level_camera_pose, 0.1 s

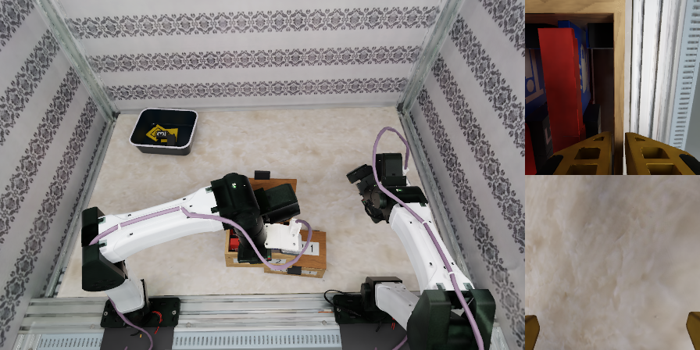R 261 760 448, 0 82 57, 51 49 -71, 90. L -25 697 253, 13 99 -5, 0 -6 -100, 5. Camera 893, -2 83 56, 100 3 0
R565690362500582557551549429090 L494674313513599495500494400005

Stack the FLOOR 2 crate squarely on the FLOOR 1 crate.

R565690362500582557551549429091 L503670315521598499495500400000
